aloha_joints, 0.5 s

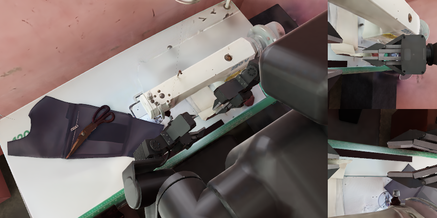R joints -10 -43 63 -150 33 76 68, 190 -44 169, -3 45 -89, 100 5 -1, 9. L joints 40 25 -6 -141 -17 18 -68, 180 59 192, 6 -84 -54, -100 -7 0, 41. Camera 83 240 939, 25 -15 -96, -53 -85 0
[0.707, 0.442, -0.112, -2.456, -0.297, 0.310, -1.194, 0.39, -0.168, -0.755, 1.092, -2.611, 0.580, 1.321, 1.179, 0.08]

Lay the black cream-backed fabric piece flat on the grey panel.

[0.707, 0.442, -0.112, -2.456, -0.297, 0.310, -1.194, 0.38, -0.369, -0.630, 1.287, -2.640, 0.734, 1.530, 1.326, 0.00]
